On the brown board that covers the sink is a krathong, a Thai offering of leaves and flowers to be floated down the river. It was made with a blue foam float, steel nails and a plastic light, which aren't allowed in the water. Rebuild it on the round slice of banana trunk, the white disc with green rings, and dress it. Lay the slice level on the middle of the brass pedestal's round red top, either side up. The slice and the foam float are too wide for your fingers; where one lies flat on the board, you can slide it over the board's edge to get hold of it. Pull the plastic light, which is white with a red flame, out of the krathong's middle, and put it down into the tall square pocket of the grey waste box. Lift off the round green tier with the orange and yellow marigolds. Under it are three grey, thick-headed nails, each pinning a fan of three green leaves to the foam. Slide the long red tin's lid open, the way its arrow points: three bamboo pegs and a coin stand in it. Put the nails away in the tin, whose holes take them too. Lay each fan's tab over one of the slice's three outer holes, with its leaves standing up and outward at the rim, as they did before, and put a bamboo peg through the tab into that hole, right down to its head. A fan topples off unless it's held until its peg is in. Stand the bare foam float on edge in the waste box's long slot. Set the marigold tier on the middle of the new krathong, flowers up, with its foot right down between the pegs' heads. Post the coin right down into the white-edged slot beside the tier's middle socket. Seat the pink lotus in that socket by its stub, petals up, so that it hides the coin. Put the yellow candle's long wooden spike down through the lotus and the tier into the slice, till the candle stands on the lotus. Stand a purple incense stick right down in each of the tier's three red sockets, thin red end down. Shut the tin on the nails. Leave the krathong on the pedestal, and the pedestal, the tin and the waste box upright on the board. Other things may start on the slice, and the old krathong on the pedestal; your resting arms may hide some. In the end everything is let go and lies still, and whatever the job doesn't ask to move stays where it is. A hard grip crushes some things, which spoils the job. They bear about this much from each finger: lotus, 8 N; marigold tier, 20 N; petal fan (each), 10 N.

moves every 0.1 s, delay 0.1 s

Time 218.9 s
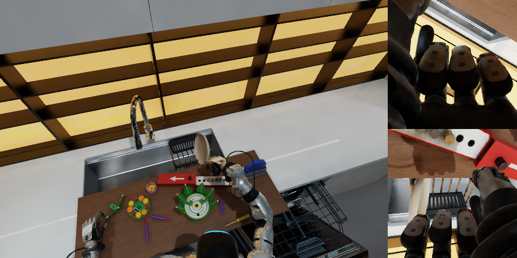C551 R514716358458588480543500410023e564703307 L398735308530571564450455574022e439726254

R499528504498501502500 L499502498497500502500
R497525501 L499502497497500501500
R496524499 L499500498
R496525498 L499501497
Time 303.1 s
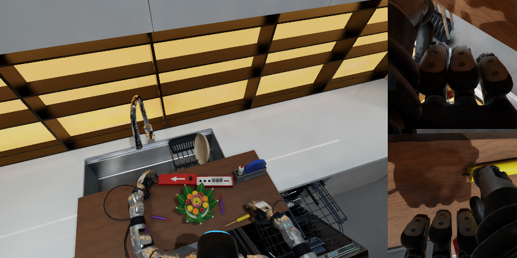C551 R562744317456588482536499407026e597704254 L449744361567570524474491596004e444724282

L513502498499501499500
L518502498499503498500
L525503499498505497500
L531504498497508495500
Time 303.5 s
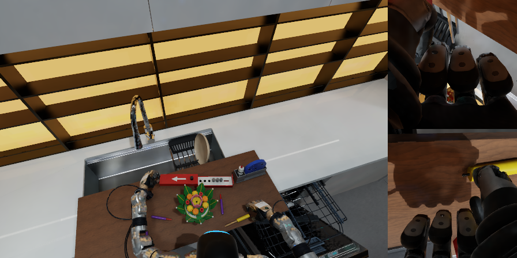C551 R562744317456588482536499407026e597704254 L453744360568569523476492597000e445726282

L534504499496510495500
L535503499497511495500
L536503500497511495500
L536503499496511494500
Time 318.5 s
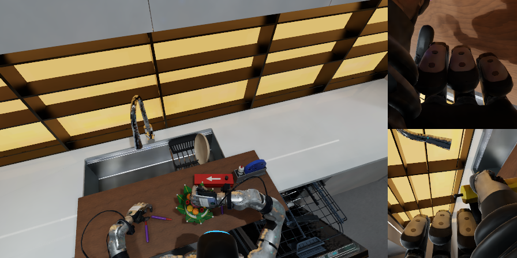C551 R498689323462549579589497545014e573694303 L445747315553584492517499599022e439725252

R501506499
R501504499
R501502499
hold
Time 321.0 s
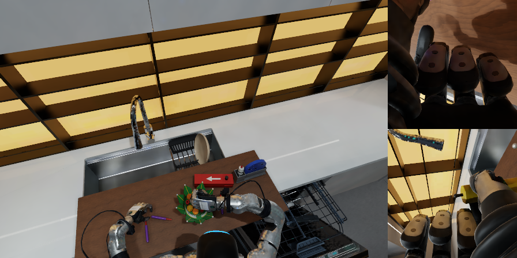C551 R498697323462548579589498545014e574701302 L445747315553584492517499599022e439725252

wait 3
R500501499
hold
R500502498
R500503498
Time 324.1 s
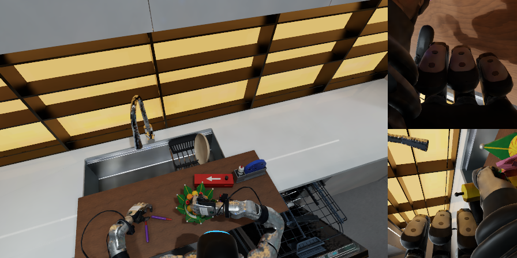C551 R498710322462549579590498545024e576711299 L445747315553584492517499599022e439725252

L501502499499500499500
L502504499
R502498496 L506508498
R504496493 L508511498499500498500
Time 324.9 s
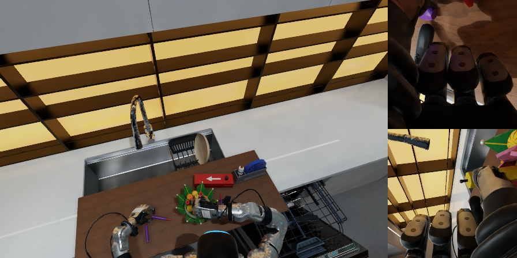C551 R501707318462550578589498545024e578708298 L448751314555583492516499599018e440727250

R514498494483500500500 L504507499
R514501497479500500500 L503506499
R514502501477500500500 L502505498498500500486
R514502501476500500500 L502505498498500500486
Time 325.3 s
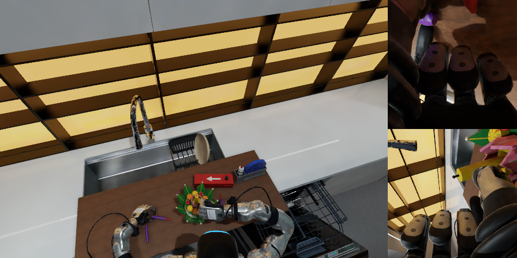C551 R506707315463564567589506544024e582705296 L449752314555583493517498599012e441728250

R515503501476499500500 L502504499498500500494
R515504501475499499500 L502504499499500500494
R515505500475499499500 L502504499499500500494
R515505500475500499500 L502504499
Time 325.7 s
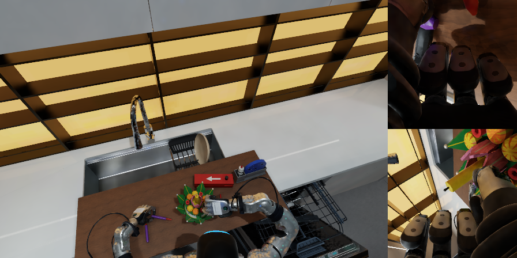C551 R511707316463580547589517541024e584702294 L449752314555583493516498599009e441728250

R515505500475500500500 L502500498
R515504500475500500500 L502496498
R514503500477500500500 L501491498
R512502500481500500500 L501487499
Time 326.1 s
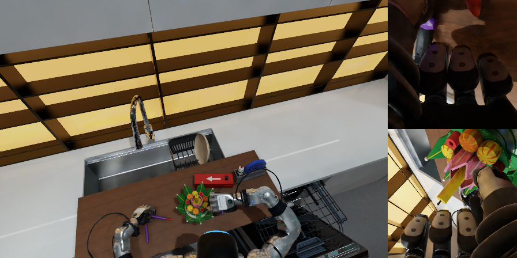C551 R516709316464591522590527535025e585699294 L449752314554583491516500599009e441727250

R510502499484500500500 L500484501
R507501499489500500500 L500488501
R507500500490500500500 L500490501
R508500500489500500500 L500491500
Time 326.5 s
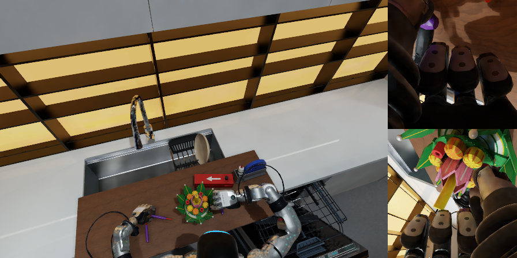C551 R519710316465593507590532530025e585698294 L449748314554583491516500599009e440726249

R509500500487500501500 L500490500
R506500500489500501500 L500492500
R505499500491500501500 L500494501
R504499499492500501500 L500497501
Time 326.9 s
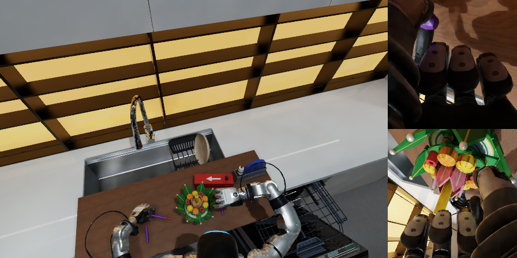C551 R522711317465594496590535525025e584697295 L449746314555583491516500599009e440725249

R503499499494500501500 L500497500
R501498499496499501500 L500497500
R500497499 L500497501
R499497499 L500498501
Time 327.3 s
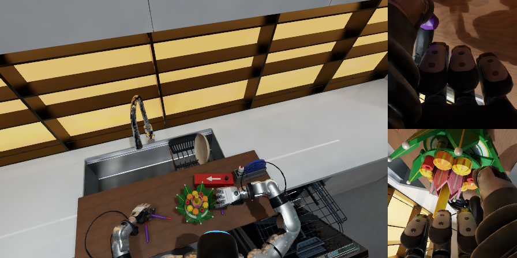C551 R523711316466593490590536523025e584696295 L449746314555583491516500599009e440725249

R499497499
R499497500
R500497500
hold
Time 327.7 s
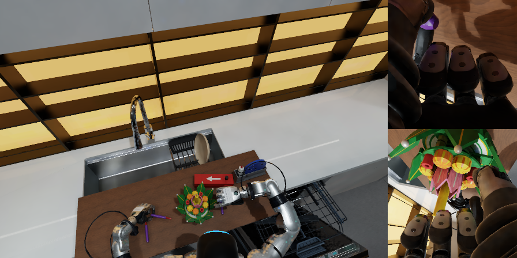C551 R523711316465593489590536523025e583696295 L449746314555583491516500599009e440725249

hold
hold
hold
L500492502503500500494
L500485505505499500494
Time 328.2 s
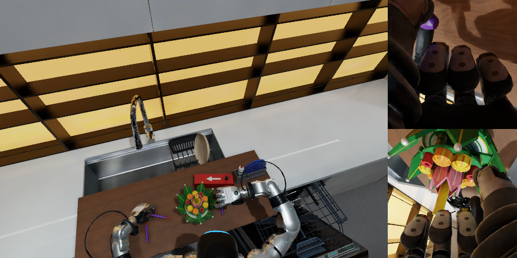C551 R523710316465593489590537524025e583696295 L449745314555583492516499599009e439725249

L500468511512499500494
L499456515516498499494
L499446519521497499494
L499442520522497499494
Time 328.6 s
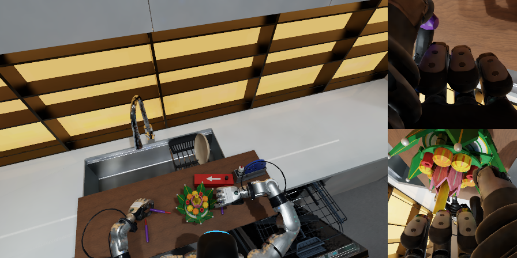C551 R523710316465593489590537524025e583696295 L449734318555584505515484598009e439724251

L504444520521497500494
L507446520519498500494
L521455521513499500494
L532462521508499500494
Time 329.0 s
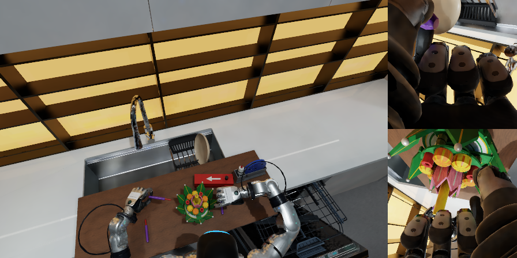C551 R523710316465593489590537524025e583696295 L451714326554579527514460590009e437722256

L538476519502500500494
L536484516
L534489515498500500494
L522495511
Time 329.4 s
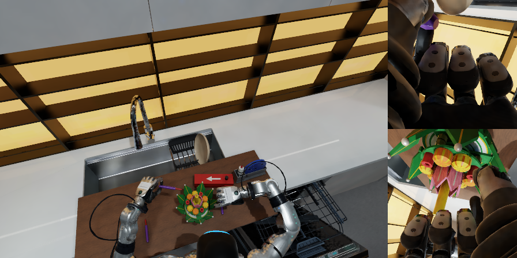C551 R523710316465593489590537524025e583696295 L465702332554578532515454587009e434717263

L522496511
L525493513498500500494
L532488515
L519497512e503490521
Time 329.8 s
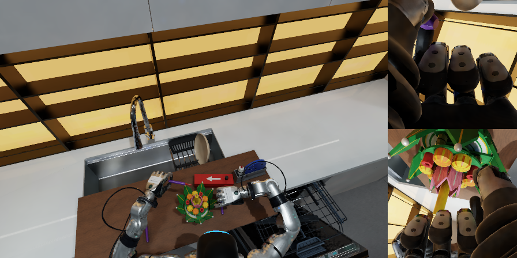C551 R523710316465593489590537524025e583696295 L475697336554578532518453586009e434711270

L519500512499500502494e505492521
L523496513502502505494
L522495510507505510494
L514502507508507512494
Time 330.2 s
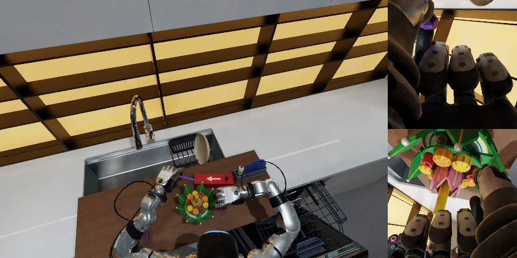C551 R523710316465593489590537524025e583696295 L485693338553579531524452584009e435706278

L507504504511509514494
L506498502514510514494
L505497501515510514494
L505498501515510514494
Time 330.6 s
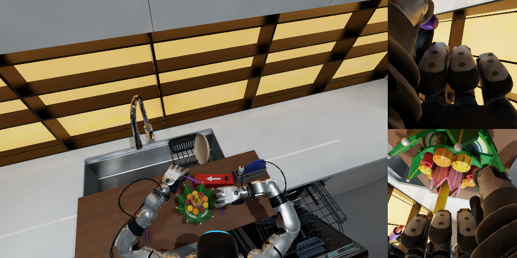C551 R523710316465593489590537524025e583696295 L489695338545583534542447574009e435705279

L505498501515511514494
L506498501515511515494
L506499501515511515494
L506500500515511514494
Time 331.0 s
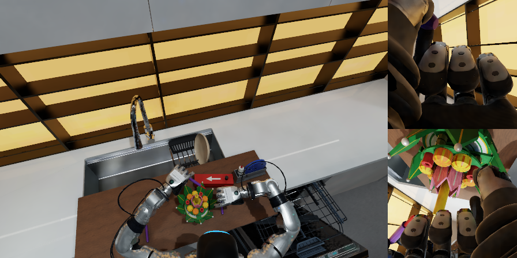C551 R523710316465593489590537524025e583696295 L492694337536583543561444556009e436705280

L506500500514511514494
L507500500514511514494
L507500501514511514494
L506501501514511514494
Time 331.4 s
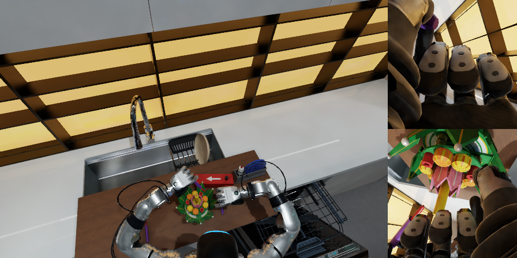C551 R523710316465593489590537524025e583696295 L495694336530580552578448535009e437703283

L506501501514511514494
L507502501513511514494
L507502501513511514494
L507502501513511514494
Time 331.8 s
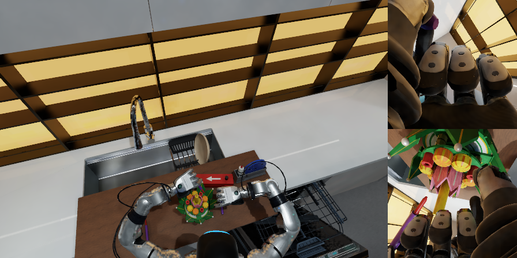C551 R523710316465593489590537524025e583696295 L498693335525574562590458514009e438701286

L506502501513511514494
L507502501513511515494
L507502501513511515494
L507503501512510514494
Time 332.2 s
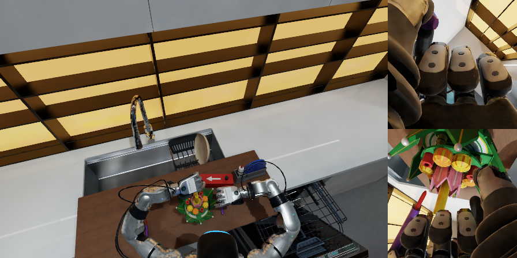C551 R523710316465593489590537524025e583696295 L501693334523567571596473494009e441699290

L507503501512510514494
L507502501512510514494
L506505502511509512494e512500513
L504509502508507510494e510504511
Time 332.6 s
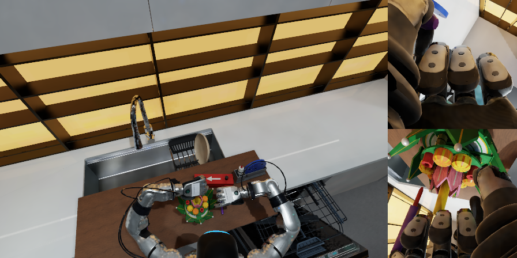C551 R523710316465593489590537524025e583696295 L504693333524559577597492477009e444697294

L501509503506503506494
L499508504503500503494
L500507503
L502506502
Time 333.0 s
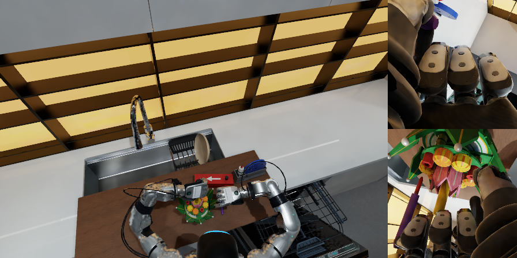C551 R523710316465593489590537524025e583696295 L504697334523557579596500472009e446699296

L502506503
L502505503
L501501503
L501499503
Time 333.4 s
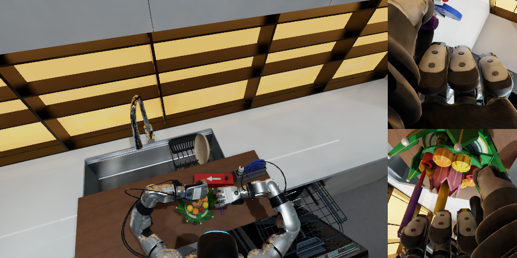C551 R523710316465593489590537524025e583696295 L504700333523557579596501472009e446701296

L501498503
L501498503
L502498503
L501498503
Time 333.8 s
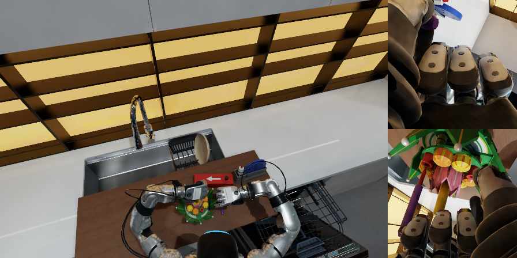C551 R523710316465593489590537524025e583696295 L504700333523557579596501472009e446701296

L501498503
L500498502
L500498501
L500500501
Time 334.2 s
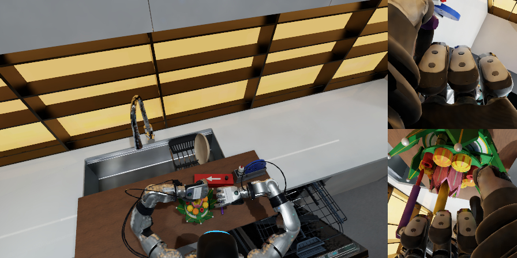C551 R523710316465593489590537524025e583696295 L504699334523556580596501472009e446701296

hold
hold
hold
hold
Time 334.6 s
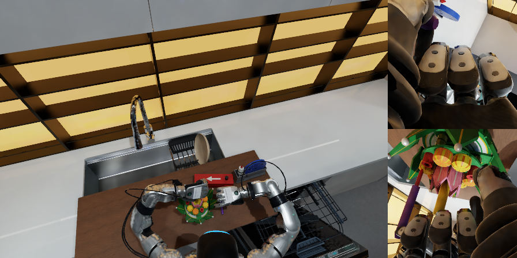C551 R523710316465593489590537524025e583696295 L504699334523556580596500472009e446701296

L500501499
L500503498499501501494
L500504498
L500506497
L500504498
L500503498
hold
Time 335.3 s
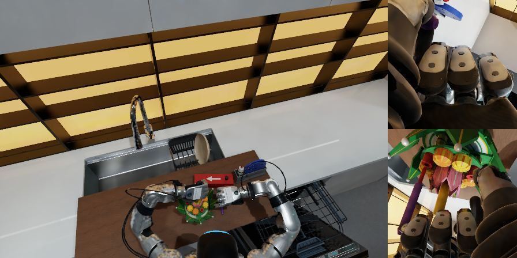C551 R523710316465593489590537524025e583696295 L504700334523557579596501472009e446702296

hold
hold
hold
hold
